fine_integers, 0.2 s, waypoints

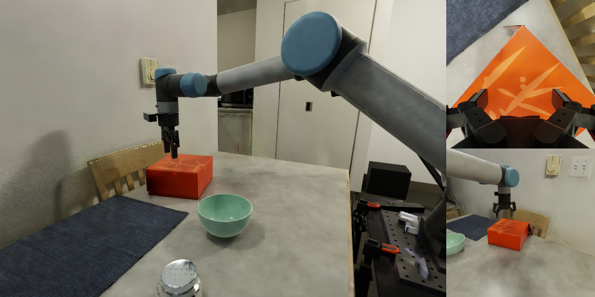R 837 25 149, 0 0 -100, 85 -53 0, 85. Camera 292 632 374, 45 -86 -25, -88 -47 0
83708,2458,14896,27474,15215,-23,8489

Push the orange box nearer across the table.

87517,7450,13608,27482,15177,-32,8489
